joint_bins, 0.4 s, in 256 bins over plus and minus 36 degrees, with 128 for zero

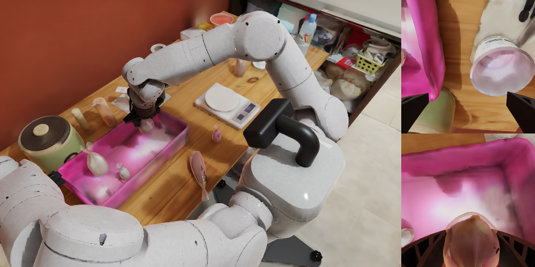R joints 45 -96 -50 -78 -149 24 -52, 478 41 189, 28 -2 -96, -13 -99 -2, 40. L joints 108 54 -80 -94 35 -38 2, 480 427 206, 42 4 -91, -9 100 0, 89. Camera -28 321 868, 39 -45 -81, -76 -65 0

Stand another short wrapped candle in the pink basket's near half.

126 120 137 129 123 136 128 82 128 128 128 128 128 128 128 254
